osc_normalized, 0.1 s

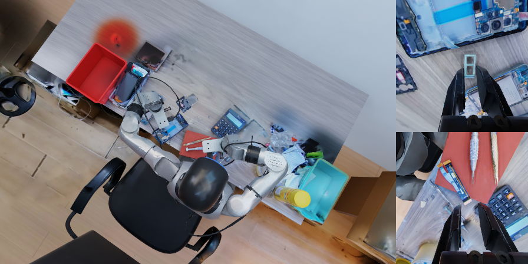R 173 11 99, -12 16 -98, 81 59 0, 21. L 170 315 23, -12 -13 -98, -81 58 2, 13. Camera 40 35 1218, 13 8 -99, 52 -86 0

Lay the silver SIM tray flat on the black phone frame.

[0.000, 0.000, 0.000, 0.000, 0.000, 0.000, 0.49, 0.002, -0.001, 0.019, 0.000, 0.000, 0.000, 0.83]
